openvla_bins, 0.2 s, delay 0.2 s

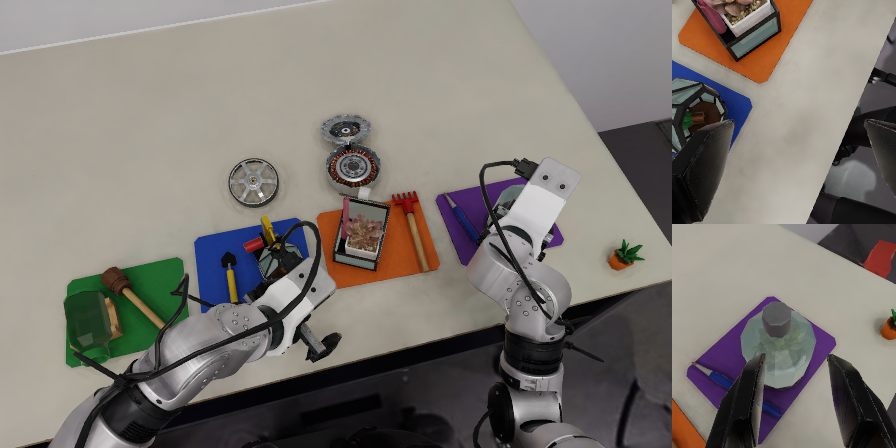R 272 -14 673, 53 -36 77, 80 52 -30, 42. L -29 115 629, 46 1 89, 64 69 -34, 82. Camera 712, 0 -48 -88

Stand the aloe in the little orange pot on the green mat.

141 140 128 129 121 124 144 128 128 128 128 128 128 255
